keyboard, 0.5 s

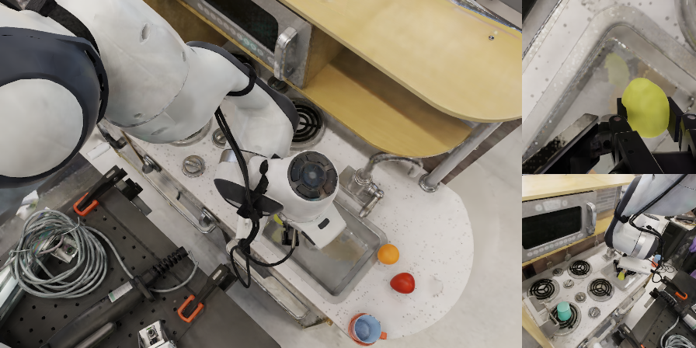R 58 878 249, -5 99 12, 8 -12 99, 36. Camera 960, 0 93 37, 100 0 0

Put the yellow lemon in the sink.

> f30 s1 x36
